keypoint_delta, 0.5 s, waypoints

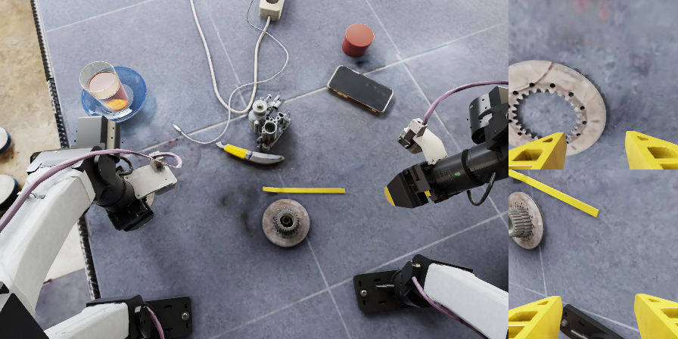R 265 582 144, -46 88 -6, 82 45 35, 49. L -239 657 131, 0 100 -1, 59 -1 -80, 40. Camera 694, 0 95 30, 100 0 0

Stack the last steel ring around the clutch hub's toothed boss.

R500500500504502502496498499 L500531498503501500497500508
